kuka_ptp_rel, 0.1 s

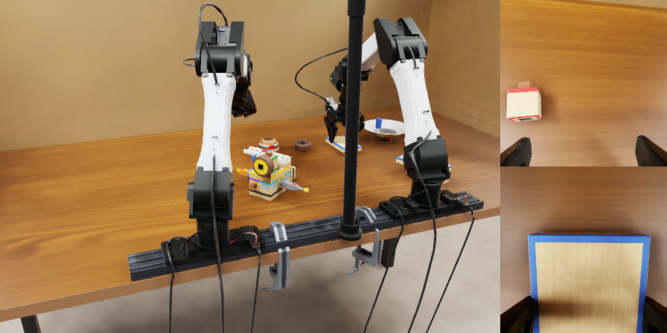R joints -6 125 92 -45 0 -2, 454 -292 25, 19 -1 -98, -8 -100 -1, 63. L joints -23 124 93 -15 -10 -21, 536 41 109, 70 -13 -70, -4 -99 15, 66. Camera -722 420 517, 87 -30 -40, -33 -95 -1

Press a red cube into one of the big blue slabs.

R: PTP_REL {A1 0.00, A2 0.01, A3 0.03, A4 -0.09, A5 -0.07, A6 0.02}
R: GRIP(22.7)
L: PTP_REL {A1 0.10, A2 0.18, A3 -0.36, A4 0.31, A5 -0.57, A6 0.15}
L: GRIP(65.2)
